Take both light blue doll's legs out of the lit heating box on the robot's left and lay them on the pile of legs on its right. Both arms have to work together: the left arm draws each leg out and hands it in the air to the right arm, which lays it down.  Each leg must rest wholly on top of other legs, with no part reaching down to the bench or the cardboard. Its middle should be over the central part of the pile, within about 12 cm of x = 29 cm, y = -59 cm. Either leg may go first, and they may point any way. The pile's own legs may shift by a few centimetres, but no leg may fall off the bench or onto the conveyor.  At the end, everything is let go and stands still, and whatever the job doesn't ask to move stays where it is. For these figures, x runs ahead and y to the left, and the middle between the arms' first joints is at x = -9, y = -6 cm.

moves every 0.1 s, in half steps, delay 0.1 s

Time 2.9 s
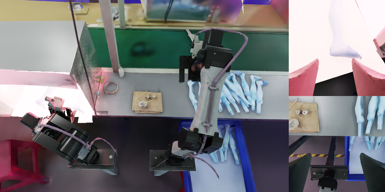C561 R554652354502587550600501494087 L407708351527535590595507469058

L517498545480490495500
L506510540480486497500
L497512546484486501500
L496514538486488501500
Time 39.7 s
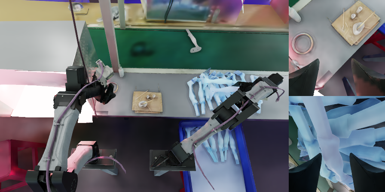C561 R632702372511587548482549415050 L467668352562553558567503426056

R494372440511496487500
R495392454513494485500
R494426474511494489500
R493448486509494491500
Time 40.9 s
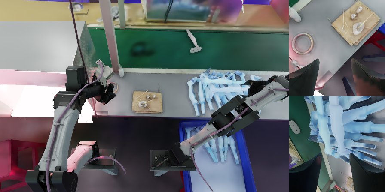C561 R631683364515584552487554417050 L467668352562553558567503426056

R502504502
R500506500
R500506500
R500506500
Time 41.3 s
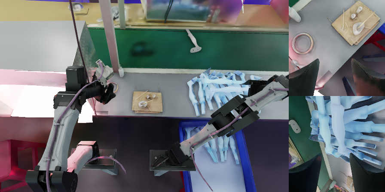C561 R632683364515584552487554417050 L467668352562553558567503426056

R502506500
R500506500
R502506500
R502506500
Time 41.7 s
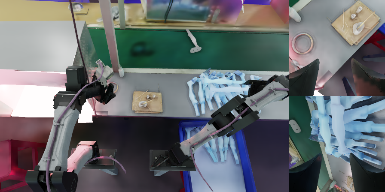C561 R631683364515584552487554417050 L467668352562553558567503426056

R500506500
R502506500
R500506500
R500506500
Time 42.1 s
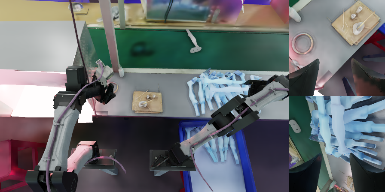C561 R631683364515584552487554417050 L467668352562553558567503426056

R500506500
R500506500
R500506500
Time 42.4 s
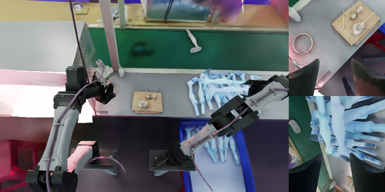C561 R631683364515584552487554417050 L467669352562553558567503426056

R500506500
R500506500
R500506500
R500506500
done
